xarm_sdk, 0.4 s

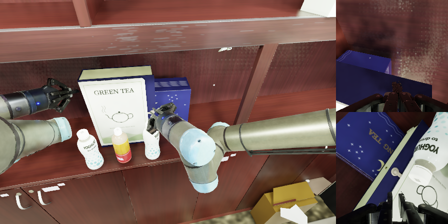R 559 197 259, 90 24 -36, -40 76 -52, 12. L 683 491 312, 72 -64 -27, 31 -5 95, 1. Camera 49 247 688, 75 -15 -64, -19 -98 1
right.set_servo_cartesian([559.5, 197.0, 259.3, -124.5, 51.2, -103.5])
right.set_gripper_position(120)
left.set_servo_cartesian([682.5, 491.0, 312.3, 105.7, 9.2, 50.7])
left.set_gripper_position(6)

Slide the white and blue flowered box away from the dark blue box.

right.set_servo_cartesian([642.8, 144.9, 299.4, -111.2, 33.4, -88.1])
right.set_gripper_position(3)
left.set_servo_cartesian([682.5, 491.0, 312.3, 105.6, 9.2, 50.8])
left.set_gripper_position(4)
